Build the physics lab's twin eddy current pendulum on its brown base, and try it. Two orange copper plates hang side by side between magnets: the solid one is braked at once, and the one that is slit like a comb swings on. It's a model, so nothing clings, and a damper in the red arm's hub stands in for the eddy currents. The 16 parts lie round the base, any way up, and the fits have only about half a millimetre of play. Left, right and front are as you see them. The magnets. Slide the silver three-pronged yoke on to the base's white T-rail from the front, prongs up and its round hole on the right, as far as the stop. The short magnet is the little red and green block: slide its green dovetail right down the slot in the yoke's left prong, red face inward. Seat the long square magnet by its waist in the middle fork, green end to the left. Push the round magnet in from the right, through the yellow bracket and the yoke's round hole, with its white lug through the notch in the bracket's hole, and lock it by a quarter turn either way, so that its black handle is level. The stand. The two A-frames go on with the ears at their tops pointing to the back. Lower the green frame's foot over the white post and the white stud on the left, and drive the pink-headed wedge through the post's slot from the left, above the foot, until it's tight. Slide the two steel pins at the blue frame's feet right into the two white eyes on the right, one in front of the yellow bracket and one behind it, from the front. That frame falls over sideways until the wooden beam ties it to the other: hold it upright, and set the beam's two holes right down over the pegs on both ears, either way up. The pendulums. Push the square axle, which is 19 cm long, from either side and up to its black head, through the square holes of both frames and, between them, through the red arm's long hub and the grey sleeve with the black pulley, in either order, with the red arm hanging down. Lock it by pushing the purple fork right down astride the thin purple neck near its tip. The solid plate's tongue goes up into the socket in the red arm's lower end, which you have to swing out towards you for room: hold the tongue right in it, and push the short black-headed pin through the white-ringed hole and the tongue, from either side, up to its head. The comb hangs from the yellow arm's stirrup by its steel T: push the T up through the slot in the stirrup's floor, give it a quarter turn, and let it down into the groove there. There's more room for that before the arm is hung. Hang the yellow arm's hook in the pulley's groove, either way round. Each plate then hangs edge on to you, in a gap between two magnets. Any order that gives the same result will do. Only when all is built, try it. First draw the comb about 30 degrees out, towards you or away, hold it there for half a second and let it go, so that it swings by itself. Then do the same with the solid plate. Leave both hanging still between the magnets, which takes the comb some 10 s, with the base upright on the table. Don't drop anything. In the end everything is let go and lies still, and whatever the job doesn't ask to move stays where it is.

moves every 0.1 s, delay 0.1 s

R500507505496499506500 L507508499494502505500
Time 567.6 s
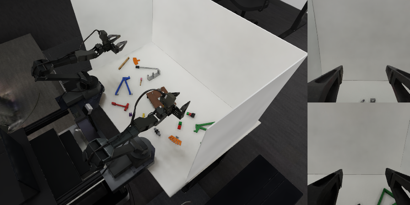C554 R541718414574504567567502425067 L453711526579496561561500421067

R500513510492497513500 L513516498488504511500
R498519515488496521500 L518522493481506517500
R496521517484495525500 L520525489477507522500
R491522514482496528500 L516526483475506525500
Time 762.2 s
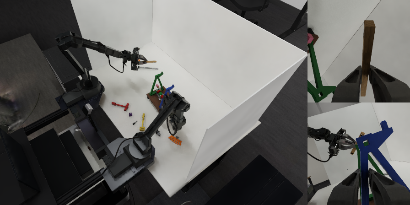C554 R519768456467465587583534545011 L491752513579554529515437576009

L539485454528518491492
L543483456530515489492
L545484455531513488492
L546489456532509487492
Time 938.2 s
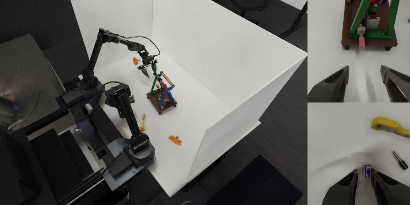C554 R460803444548587513524501403018 L499786510537565434413499450049

R501502498
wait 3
R501500499
R502500498
R501500498500501500482
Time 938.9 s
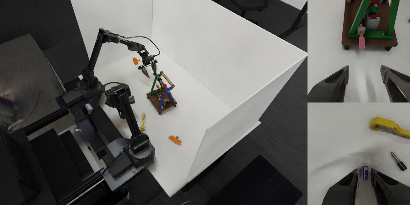C554 R461804443549586512524500403018 L499786510538565434413499450049

R500500500501500500482
R500499501501500500492
hold
hold
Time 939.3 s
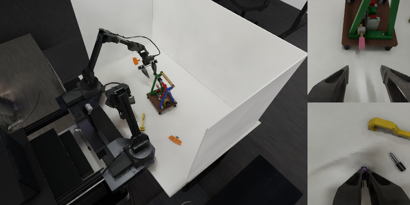C554 R461804443549586512523501403003 L499786510538565434413499450049

hold
R500493500
R499487501
R499475500
R499466501
R499474501
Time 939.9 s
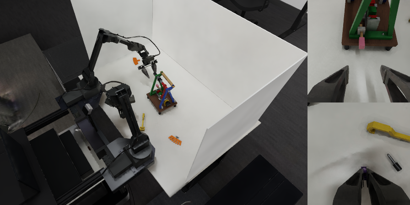C554 R462799443549586512523500403003 L499786510538565434413499450049

R499486501
R499495501
R498496501
R499498501
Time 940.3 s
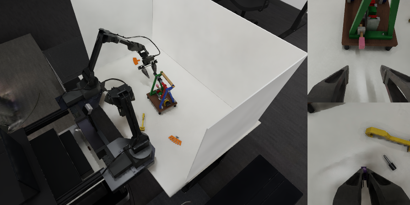C554 R462795442549586512522501403003 L499786510538565434413499450049

R499499501
hold
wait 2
R505490503503505504497 L500489495498502499474
R511481506505510507497 L500477491496503497474
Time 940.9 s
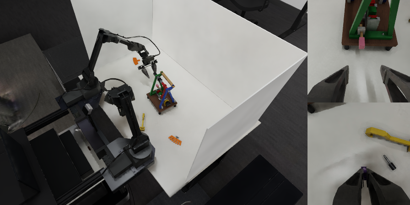C554 R462794443549586512522501403003 L499785510537565434413499450044

R521467509509518512497 L500460485494504494484
R529459511512524514497 L501449482492504491500
R533453511515527517497 L501442476490506489500
R535451510516529518497 L500441473489507488500
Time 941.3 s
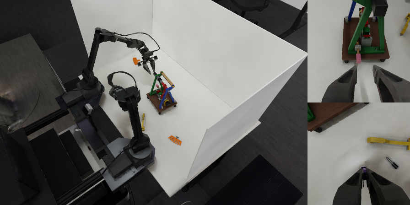C554 R468782446539591513501514401003 L500771506539557428411503454023

R537450508518529518497 L503442467486508487500
R538450507518529517497 L505445463484510487500
R538450506519529517497 L510452455481512487500
R539450505519528517497 L514456450480514487500
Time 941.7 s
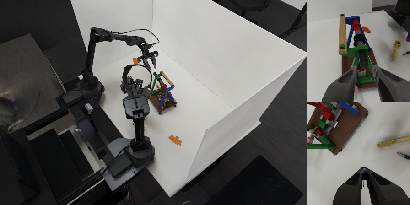C554 R481763449525594523463531413003 L501751495539538416408510462023

R539450503520528517497 L518460446478517487500
R539450502521528517497 L519466445476518487500
R538449503523527517497 L520469448477517486500
R538449503523527516497 L519470452478516485500
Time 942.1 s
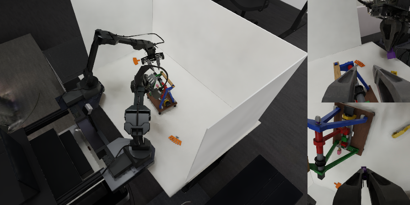C554 R495746448516591538430538439003 L506735476525510404404517477023

R537452504523526516497 L516475462483513487500
R536454505522525515497 L513481470487510490500
R532462507518520513497 L509491484493505495500
R527470508514516510497 L506499494496501498500
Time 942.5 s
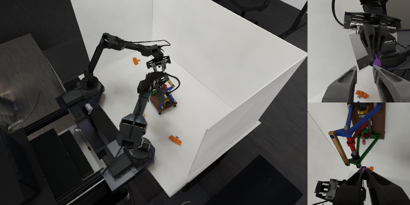C554 R507730448515582556410534474003 L511725463509489401405529488023

R517483508509510506497 L504504500
R508492507505505503497 L503505501
R504497506502502501497 L502506501
R503498506 L503506501
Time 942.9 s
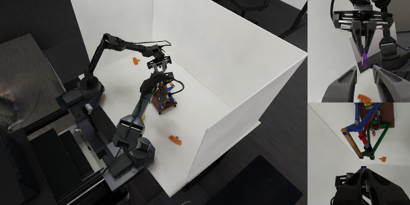C554 R512725448516577561406530487003 L511724462508487401405530488023

R503498506 L502505501
R503498506 L501503500
R502500505
R502501503
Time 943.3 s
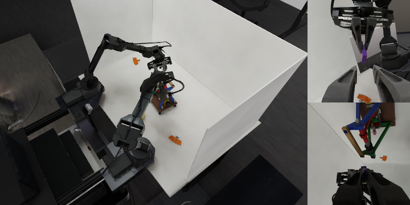C554 R512724449516577562405530487003 L512725462508486401405529488023

R501500502
hold
hold
hold
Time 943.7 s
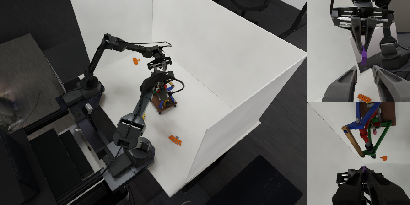C554 R512724450516577562405530487003 L512725462509486401405529488023

L500498492
L500498486
L499496482
L498494482501501499500
L498492486
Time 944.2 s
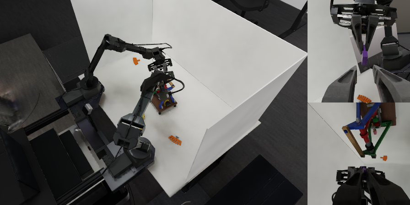C554 R513724450516577562405530487003 L513726458509486401405528487023

L498491489
L498492490
L497492489
L497491489
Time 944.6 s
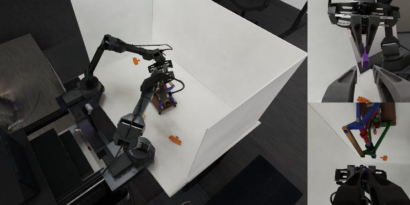C554 R513724450516577562405530487003 L513726455509487401405529488023

L497491490
L498493494
L497493496
L497493498
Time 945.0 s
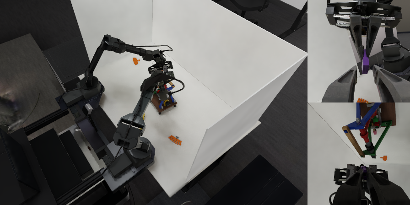C554 R513724450516577562405530487003 L513726452509487401405529488023

L497493498
L497493498
L498493498
L498495498
L499497499
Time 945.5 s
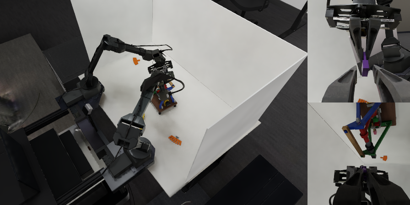C554 R513724450516577562405530487003 L513724452509487401405530488023

L499498499
hold
hold
hold
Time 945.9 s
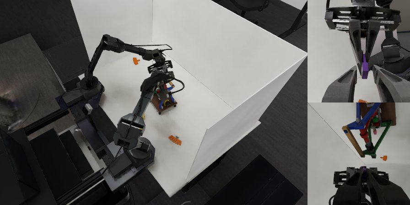C554 R513724450516577562405530487003 L513724452508487401405530488023

hold
L500500500500500500477
L500500500500500500477
L500500500500500500489
L500500500500500500493
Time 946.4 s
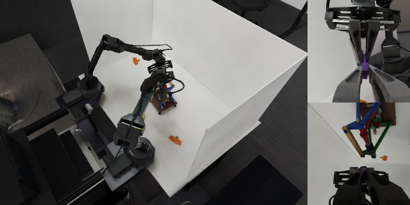C554 R512724450516577562405530487003 L512724452508487401405530488008

L500500500500500500493
L500500500500500500493
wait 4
R500500500500500500514
R500500500500500500510
R500500500500500500507
hold
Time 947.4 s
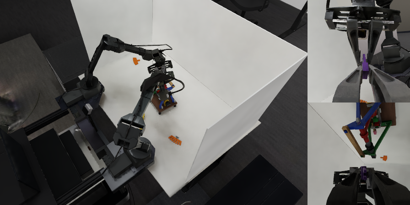C554 R512724450516577562405530487012 L512724452508487401405530488008

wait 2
R499495496
R498489491
R496480484
R495472479
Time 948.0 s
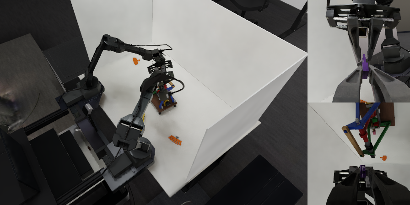C554 R512722448516577562405529487012 L513724452508487401405530488008

R497479484
R499490492
R500498498
hold
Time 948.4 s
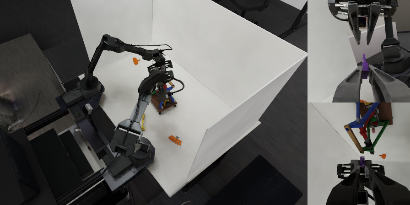C554 R511716443516577562405530488012 L513724452508487401405530488008

hold
R501501500499495499540
R502502499499490497540
R505505499499484494530
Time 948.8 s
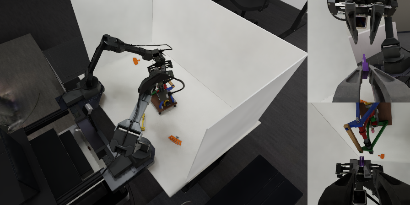C554 R511716443514577562406531484034 L512724452508487401405530488008

R506508499499480492511
R507511500499477490500
R508515500499476490500
R508517500500475490500
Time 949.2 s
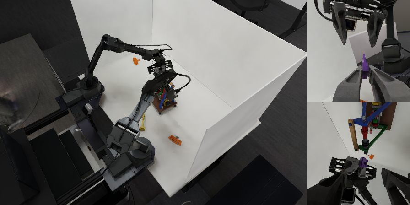C554 R513717443507576565419542460054 L512724452508487401405530488008

R509518500501475490500
R509518500501475490500
R509519500502475489500
R508519500503475489500
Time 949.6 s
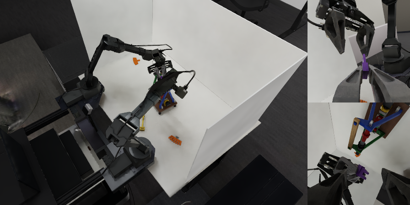C554 R517722443497574567444554437054 L512724452508487401405530488008

R509519499504474489500
R508520499505474489500
R509520498507474488500
R508520498508474488500
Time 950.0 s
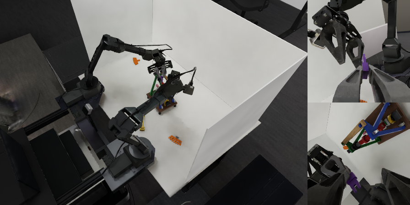C554 R520727443486572568478565427054 L512724452508487401405530488008

R508519498509475488500
R507519498511475488500
R507519498512475488500
R507519497514476488500
